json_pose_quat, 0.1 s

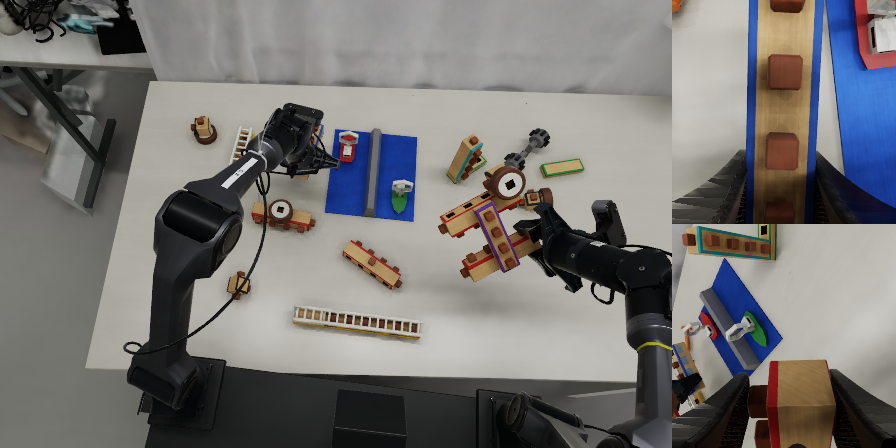R 290 -272 218, 53 37 -76, -54 -55 -64, 43. L 471 144 73, 27 -3 -96, -16 -99 -1, 31. Camera -38 35 950, 39 3 -92, 11 -99 2
{"right": {"position": [0.290, -0.272, 0.218], "rotation": [0.293, -0.862, 0.374, -0.178], "gripper": 0.043}, "left": {"position": [0.471, 0.144, 0.073], "rotation": [0.006, 0.987, -0.079, 0.139], "gripper": 0.031}}

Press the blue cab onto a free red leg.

{"right": {"rotation": [0.293, -0.862, 0.374, -0.177], "gripper": 0.000}, "left": {"position": [0.441, 0.142, 0.110], "rotation": [0.013, 0.985, -0.114, 0.128], "gripper": 0.000}}
